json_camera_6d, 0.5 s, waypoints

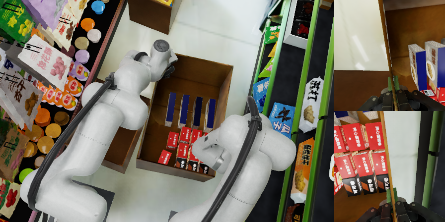R 245 216 1601, -8 32 95, 98 22 1, 5. L -52 -168 1704, -9 31 95, 98 22 2, 5. Camera 1818, 8 -31 -95
{"right": {"position": [0.245, 0.216, 1.601], "rotation": [0.204, -0.923, 0.327, 0.975, 0.220, 0.013], "gripper": 0.005}, "left": {"position": [-0.052, -0.168, 1.704], "rotation": [0.201, -0.924, 0.325, 0.976, 0.218, 0.017], "gripper": 0.005}}

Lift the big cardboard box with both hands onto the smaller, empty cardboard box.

{"right": {"position": [0.256, 0.211, 1.579], "rotation": [0.204, -0.923, 0.326, 0.976, 0.219, 0.012], "gripper": 0.000}, "left": {"position": [-0.041, -0.173, 1.682], "rotation": [0.201, -0.924, 0.326, 0.976, 0.218, 0.015], "gripper": 0.000}}
